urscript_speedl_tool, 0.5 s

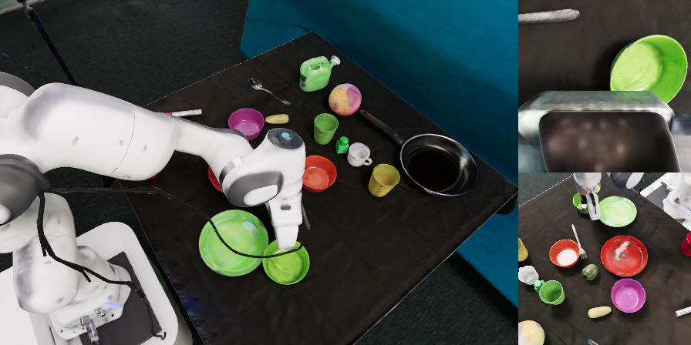R 50 759 331, 1 98 -22, 12 -22 -97, 42. Camera 860, 0 84 54, 100 0 0

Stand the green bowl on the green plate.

speedl(in_tool([0.004, 0.011, 0.013, -0.02, 0.00, 0.03]), a=5)
rq_move(122)
